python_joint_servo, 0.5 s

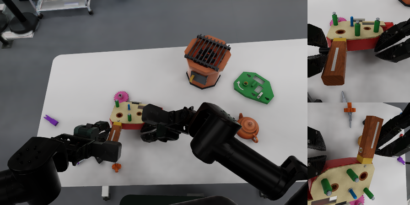R joints -33 -19 54 -103 -1 51 46, 403 114 51, 7 68 -73, 100 -8 2, 11. L joints -70 77 -101 -142 -4 54 -27, 403 240 91, 50 -15 -86, -84 15 -52, 12. Camera 155 -3 854, 42 9 -90, 3 -100 -9
right.servo_j([-0.578, -0.339, 0.945, -1.799, -0.021, 0.883, 0.806])
right.gripper.move(0.011)
left.servo_j([-1.228, 1.338, -1.765, -2.483, -0.068, 0.946, -0.468])
left.gripper.move(0.012)

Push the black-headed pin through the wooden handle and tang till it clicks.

right.servo_j([-0.596, -0.335, 0.971, -1.772, -0.050, 0.872, 0.774])
right.gripper.move(0.010)
left.gripper.move(0.000)
